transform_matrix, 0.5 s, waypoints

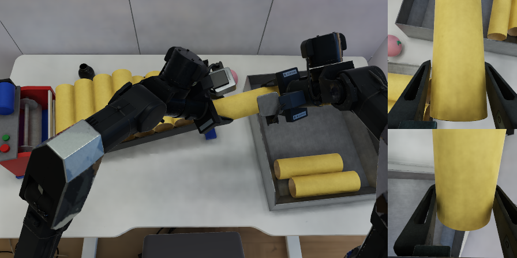R 400 -187 239, 42 44 -79, 79 25 56, 54. L 369 -80 245, 29 -72 -64, -95 -30 -9, 57. Camera -7 3 863, 47 -2 -88, -2 -100 1
right matrix: -0.450 0.787 0.422 0.400 0.860 0.254 0.444 -0.187 0.242 0.562 -0.791 0.239; gripper: 0.054
left matrix: 0.129 -0.950 0.285 0.369 -0.628 -0.301 -0.718 -0.080 0.767 -0.086 -0.635 0.245; gripper: 0.057

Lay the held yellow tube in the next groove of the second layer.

right matrix: -0.449 0.787 0.422 0.400 0.860 0.254 0.442 -0.187 0.241 0.562 -0.791 0.238; gripper: 0.076
left matrix: 0.134 -0.950 0.282 0.367 -0.627 -0.302 -0.718 -0.082 0.767 -0.081 -0.636 0.244; gripper: 0.042
